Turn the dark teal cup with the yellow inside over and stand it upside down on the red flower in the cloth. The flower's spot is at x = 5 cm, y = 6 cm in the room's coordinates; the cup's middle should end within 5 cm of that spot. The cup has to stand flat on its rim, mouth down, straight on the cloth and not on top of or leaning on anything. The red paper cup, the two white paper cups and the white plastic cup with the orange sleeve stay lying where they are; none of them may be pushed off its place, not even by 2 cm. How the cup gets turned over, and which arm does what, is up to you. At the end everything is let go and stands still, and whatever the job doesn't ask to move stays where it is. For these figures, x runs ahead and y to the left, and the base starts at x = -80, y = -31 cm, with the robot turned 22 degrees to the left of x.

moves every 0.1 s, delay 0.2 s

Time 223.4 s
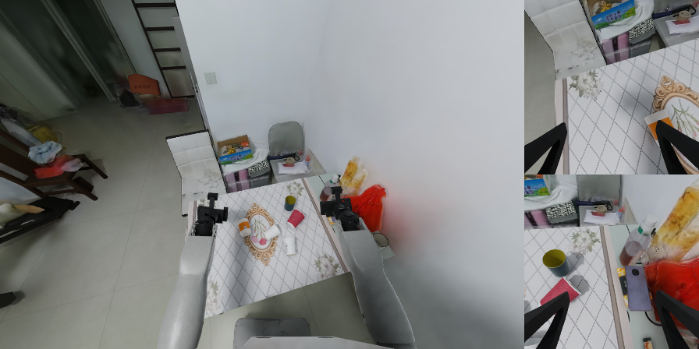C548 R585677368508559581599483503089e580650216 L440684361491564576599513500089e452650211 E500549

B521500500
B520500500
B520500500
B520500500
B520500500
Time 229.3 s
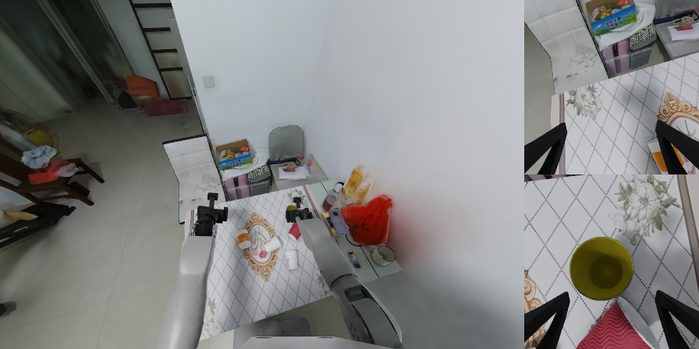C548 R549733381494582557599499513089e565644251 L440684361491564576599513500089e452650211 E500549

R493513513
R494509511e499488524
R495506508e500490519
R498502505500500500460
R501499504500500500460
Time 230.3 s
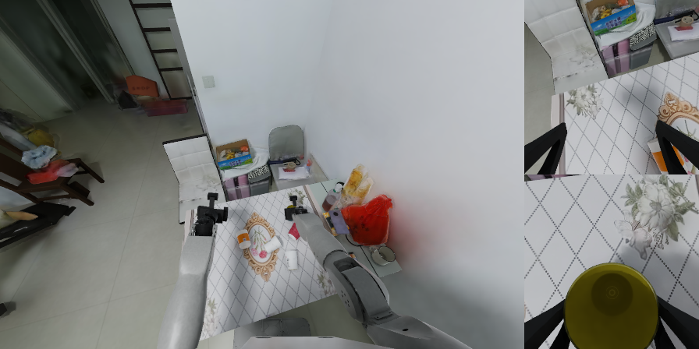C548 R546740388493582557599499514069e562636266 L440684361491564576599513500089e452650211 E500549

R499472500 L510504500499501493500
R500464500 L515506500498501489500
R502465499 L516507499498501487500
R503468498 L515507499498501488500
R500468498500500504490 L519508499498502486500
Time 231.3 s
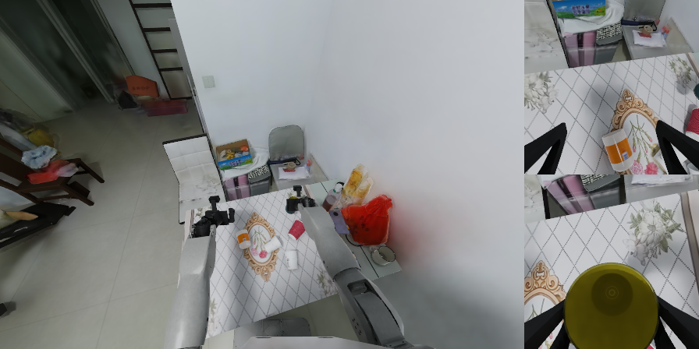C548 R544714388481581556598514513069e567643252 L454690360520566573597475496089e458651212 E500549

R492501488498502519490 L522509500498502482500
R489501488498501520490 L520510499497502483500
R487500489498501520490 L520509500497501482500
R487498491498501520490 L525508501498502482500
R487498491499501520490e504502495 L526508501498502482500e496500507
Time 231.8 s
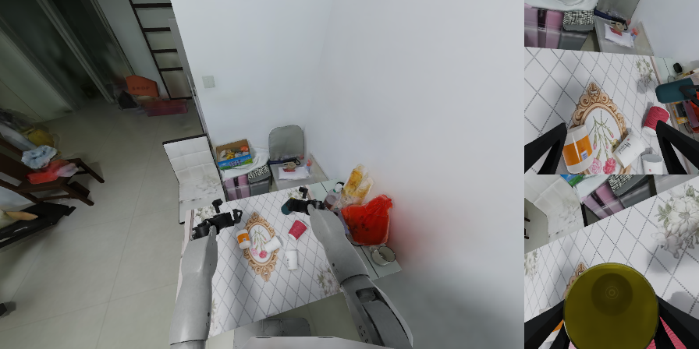C548 R540712383456571554588547510069e571645249 L465695359542558569584445495089e460651215 E500549

R487498491499501521490e505502496 L524509500497502482500e492500507
R489499490498501520490 L520509500497502483500
R492499491498502519490 L515510501498501483500
R491499490498502520490 L520508501498502482500
R487499489498501521490 L523508500497502482500e494499511
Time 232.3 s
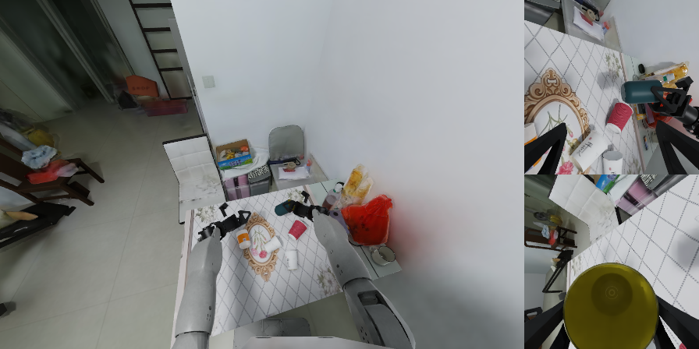C548 R535710379434553554566575507069e571645247 L477699358562543566561421495089e461651218 E500549

R485499490498501521490e502500501 L525508500497502482500e492499511
R486498491498501520490e503499502 L522508500498502483500
R489498491499501519490 L514510502498501484500
R495497494499502518490 L516508502498501484500
R496497498499501512490 L513505503498501490500e493499512
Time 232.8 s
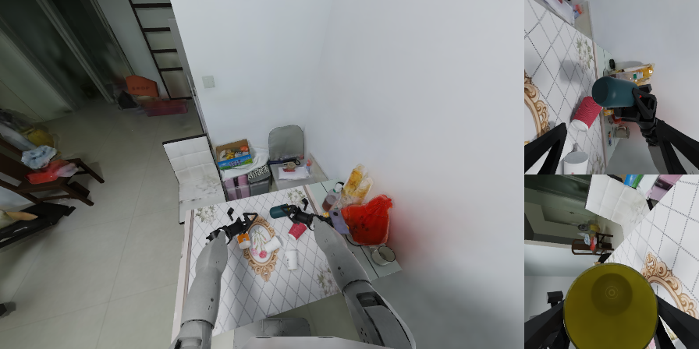C548 R528710373421529554536593503069e571645247 L489703357575523561532405497089e460650224 E500549

R492497498499500510490 L513502503499501492500e492499510
R491494498500500511490 L510503501500501492500
R492494498500501511490 L502504503499500493500
R494497498499501509490 L504504502499500494500
R494498498499500507490e505499503 L505502502499500495500
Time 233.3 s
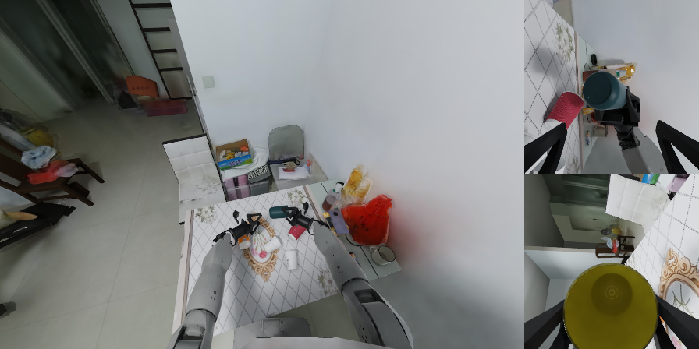C548 R527709371418513555516599501069e570645249 L497705358580509560513401498089e460649229 E500549

R495496499499500507490e506499504 L507502501499501495500e492499508
R498496499500500506490 L508501501500501494500e491498509
R502496501500501507490 L506502501500501495500
R500497500500501505490 L497502504
R499498501 L498500503
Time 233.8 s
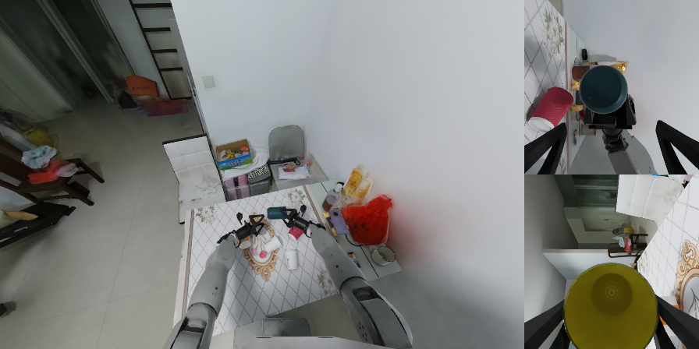C548 R524708369417504555504600500069e571644250 L501707357581502558502400500089e459649233 E500549

R499498501 L499499502
R499498501
R499497501
R499497501
R499497501
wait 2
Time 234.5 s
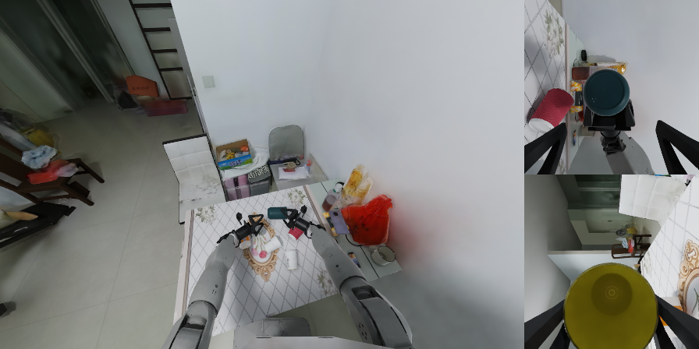C548 R525708369417502556502600499069e571644251 L501707358581501558501400500089e458649234 E500549

hold
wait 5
L505502504
L509504508
L519502515
L527498520
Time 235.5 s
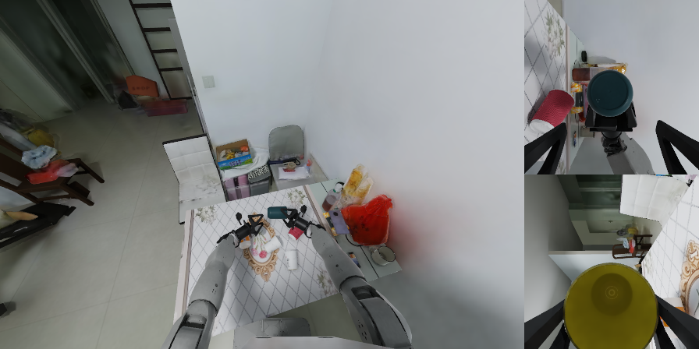C548 R524708369417501556501600499069e570644251 L500708359581501559501400500089e459648236 E500549

L531496520500501498500
Re506499502 L529496518
Re507500502 L522498514e506494519
R501503499 L518500511e503495516
R505501502 L512501507
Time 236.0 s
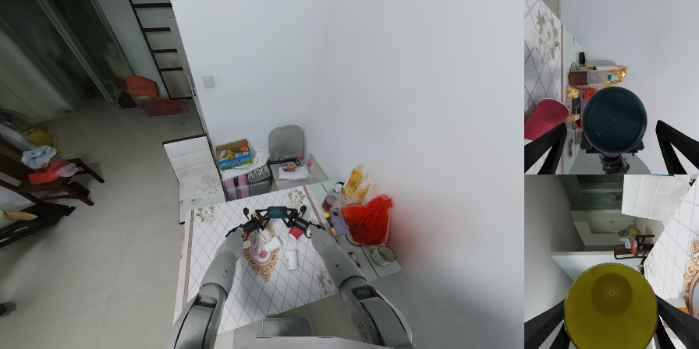C548 R523707369417500556500600499069e571644251 L511708367581500559500400500089e464645246 E500549

R502500501 L505501507
L504500503500500500460
L503500501500500500460
L503501499500500500460
L503501499500500500460
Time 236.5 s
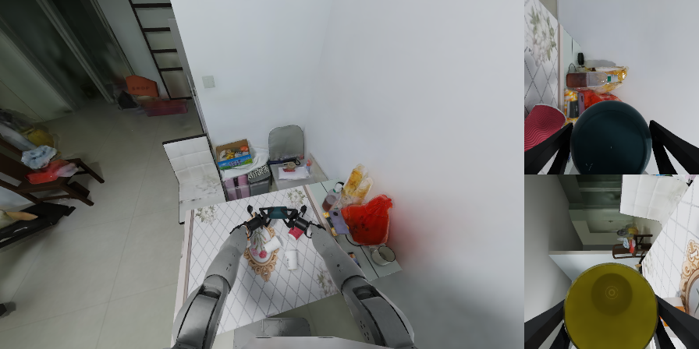C548 R524708369417501556501600499069e572644251 L515708370581500559500400500071e465644251 E500549

L503500499500500500460
L503500499500500500460
R500500500500500500522 L503501499
R500500500500500500522 L502501499
R500501500500499500520
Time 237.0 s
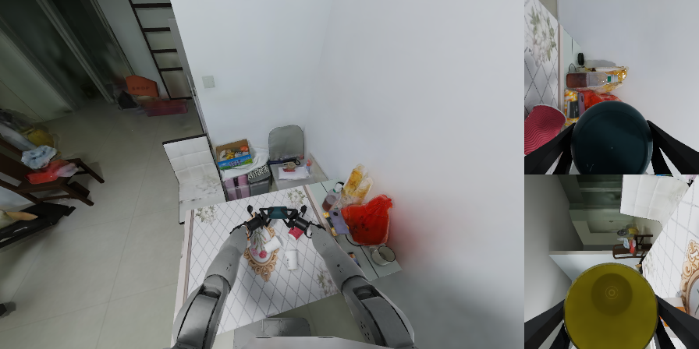C548 R525708369417501556501600499069e572644251 L515708370581500559500400500067e465644251 E500549

hold
hold
hold
hold
R509501493 L498501496
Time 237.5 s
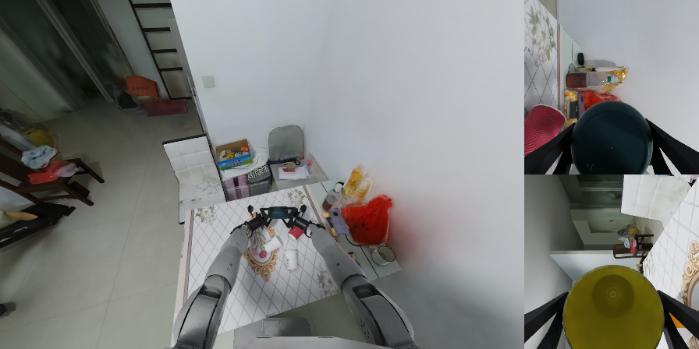C548 R524707370417501556500600500088e573644251 L515708370581500559500400500067e465644250 E500549

R518501487 L496501492
R528502480 L495502488501501502490
R534506475 L493506484501502505490
R534505474 L491506484501502507490
R532503476e528504474 L489504483503503511490
R530501478e529502477 L490504480505505515490e473507474
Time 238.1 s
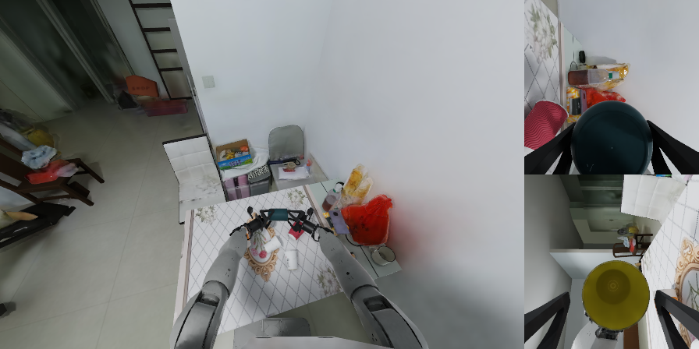C548 R534707363417501555501600500088e579646243 L514708366582503558504400498067e463645245 E500549

R527503481 L489504478506505517490e470506473
R522501487 L484505479505505518490
R510500493 L483504480506505518490
R501499498 L487504479506505518490
R497498500e509498500 L489503479506505517490
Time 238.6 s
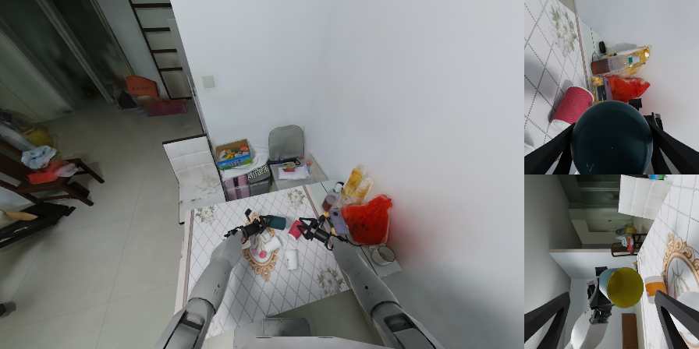C548 R548708354417502556502600499088e589647234 L510710357583522552531406490067e453648233 E500549

R497498500e510498500 L489504478505505517490
L490504478505506517490
R506500503 L488504479505505517490
L487503480506505518490
R496501498 L489503480506505518490
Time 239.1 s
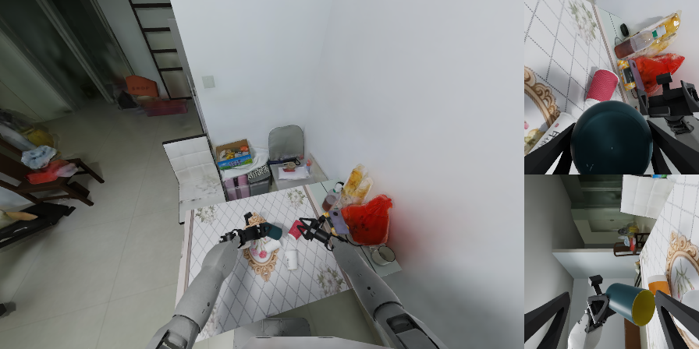C548 R548707354417500556500600500088e592647234 L506712347577543547557421478067e443648223 E500549

R497501499e510498501 L490503479505506517490
Re511497501 L489503479505506517490
R503501501 L488503479505506517490
R506499503 L488503479505505517490
L489504478505505517490
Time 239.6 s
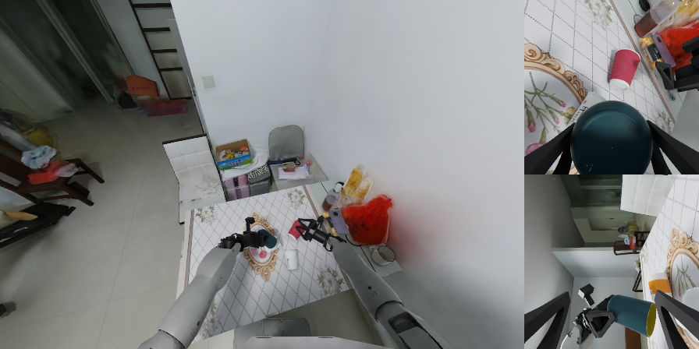C548 R546707354416500555500600499088e594646234 L501714338565561545576446465067e433647215 E500549

R496501498 L490504478505506518490
R497501498e509498501 L491503480505506518490
Re510497501 L491502484505505517490
R503501500 L492505487505505517490
R505498503 L494509489505506517490
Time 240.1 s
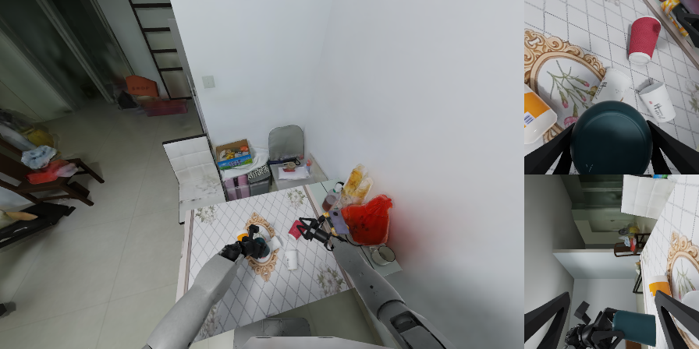C548 R546708353417500555500600499088e595646235 L497716328547575546585476454067e426644209 E500549

L496515491504505514490
R497501499 L497517495503503510490
R497501499 L498522500501501505490
Re508498501 L498526505
Re509497502 L500524507
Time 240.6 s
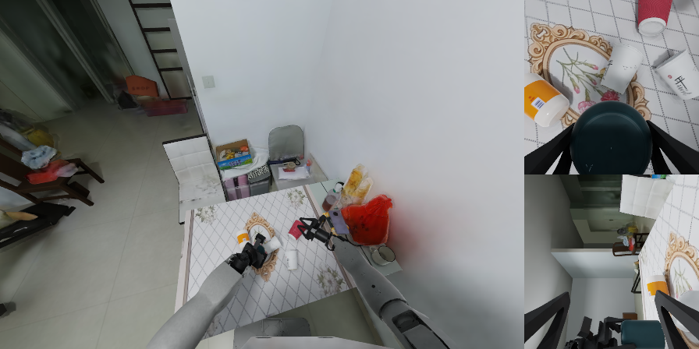C548 R547707354417501555501600500088e597645235 L495724321532582547584498446067e424644208 E500549

R503501500 L503520505
R504499502 L504517502
L503509502
R498501499 L502506504
R498501499 L502506504
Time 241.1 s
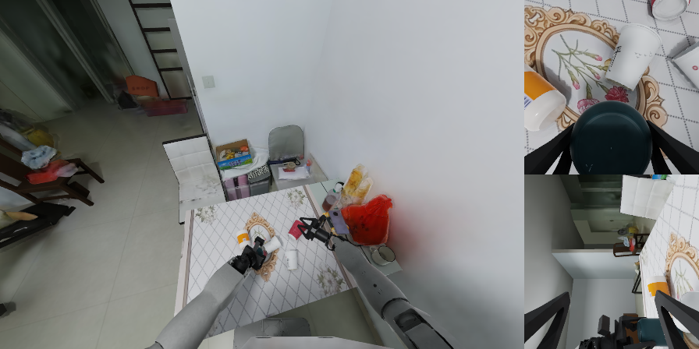C548 R548707354417501556500600500088e599645235 L494735322530583547584500447067e427645211 E500549

L502507504
Re508497502 L502507503
Re509497502 L502507502
R502500500 L502506502
R503499502 L502505503
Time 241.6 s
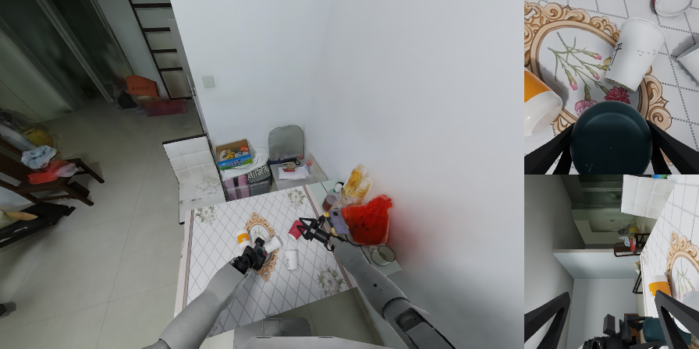C548 R546708354417500555500600499088e600644236 L494738323530582548585500447067e429645212 E500549

R499501499 L502503503
R497502498 L502500503
R498501499 L502498503
L501499502
L501499502
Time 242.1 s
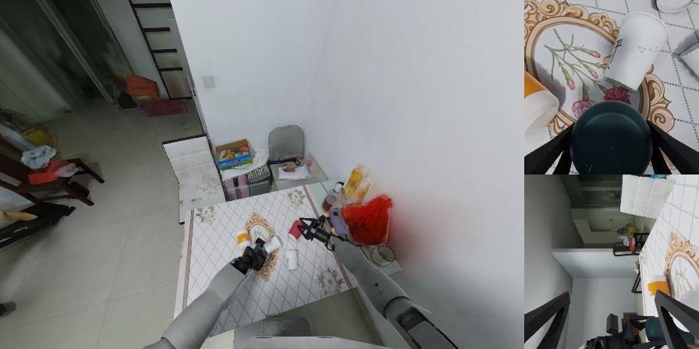C548 R547707354417501555501600500088e601644236 L495740323530582548585500447067e430646213 E500549

L501499502
L501499502
hold
hold
hold
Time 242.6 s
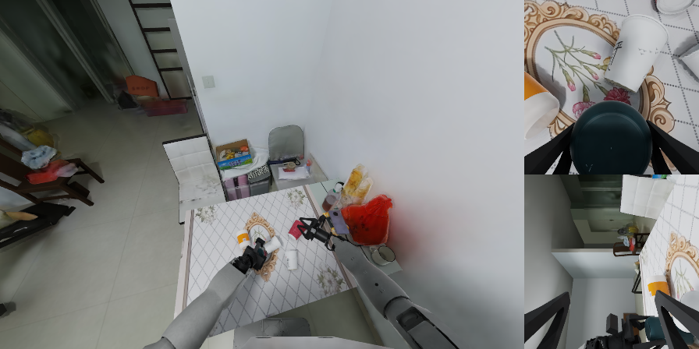C548 R547707354417501555501600500088e601644236 L495740324531582548584500446067e430646213 E500549

hold
L501499500
L501497501
L503497503
L504499504
L504499504
L504499505
L504501504
L502504503
L501504501
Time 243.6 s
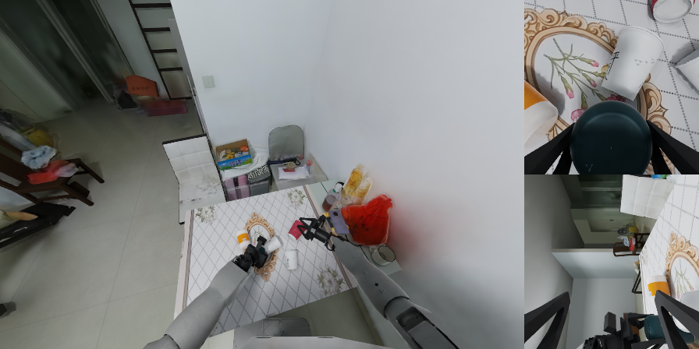C548 R547707354417501555500600500088e601644236 L497739326531582548584500446067e431646214 E500549

L500503500
hold
hold
hold
hold
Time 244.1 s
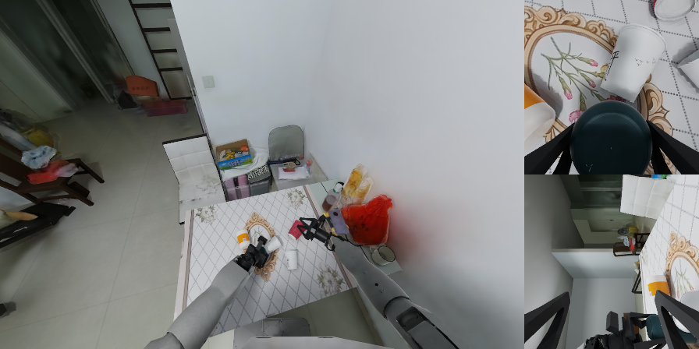C548 R547707354417501555500600500088e601644236 L498740326531582548584500446067e433647215 E500549

L500500501
L501500502
L501500501501500500525
L501500501500500500525
L501501499500500500522
L500501499500500500505
L499502498
L499502498
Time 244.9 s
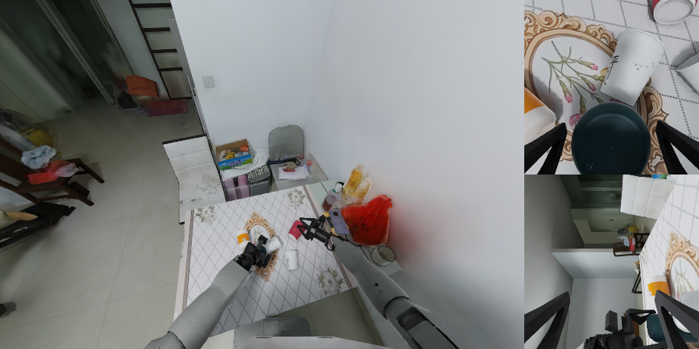C548 R547707354417501555500600500088e601644236 L498740327531582549584500446089e433647215 E500549

L499501498
L496494494
L493485490
L489472483
L481468475
L480466471
L481466471
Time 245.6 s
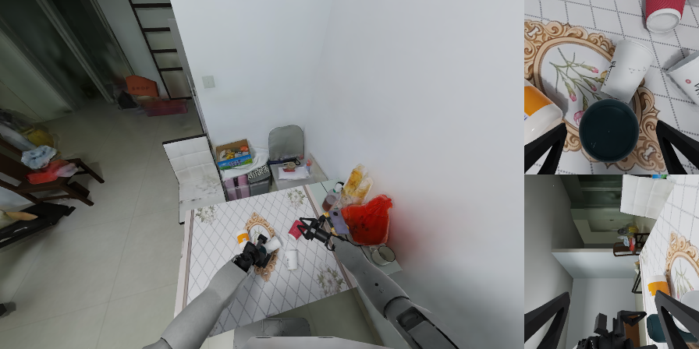C548 R547707354417501555500600500088e601644236 L497731324532581550584500446089e428645211 E500549

L489479481
L495494491
L497503497
hold
hold
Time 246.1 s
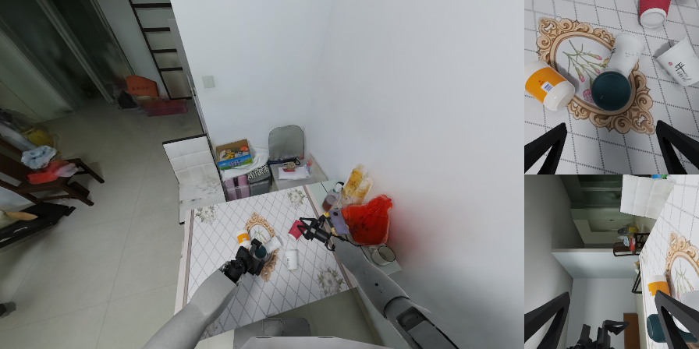C548 R547707354417501555501600500088e601644236 L491720315531581549584500446089e419641202 E500549

hold
hold
hold
hold
hold
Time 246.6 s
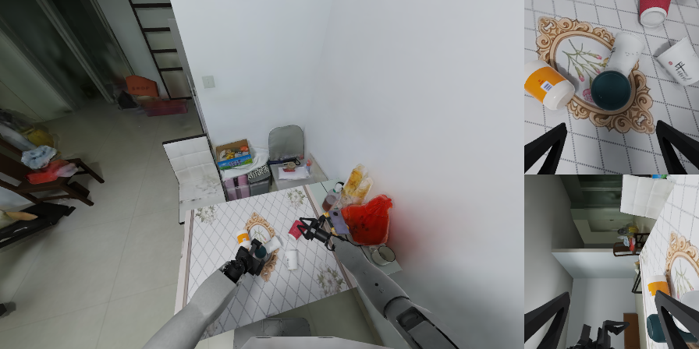C548 R547707354417501555501600500088e601644236 L491720315531582549584500446089e419641202 E500549

hold
hold
hold
hold
hold
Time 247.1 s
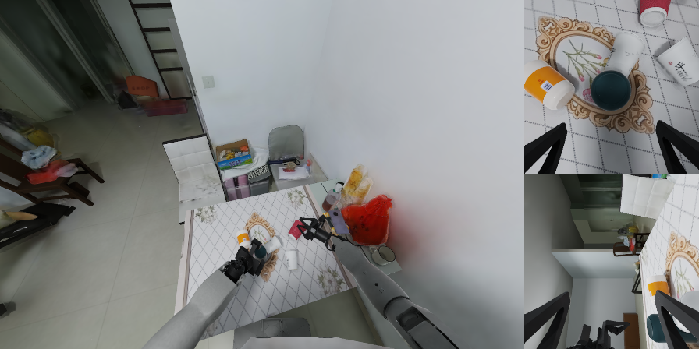C548 R547707354417501555501600500088e601644236 L491721315531582549584500446089e419641202 E500549

hold
hold
hold
hold
hold
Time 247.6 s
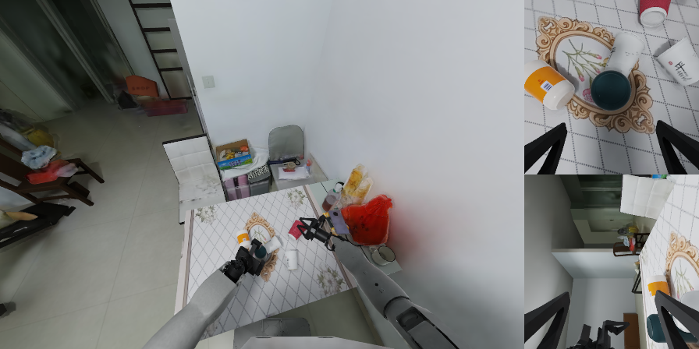C548 R547707354417501555501600500088e601644236 L491721315531582549584500446089e419641202 E500549

done
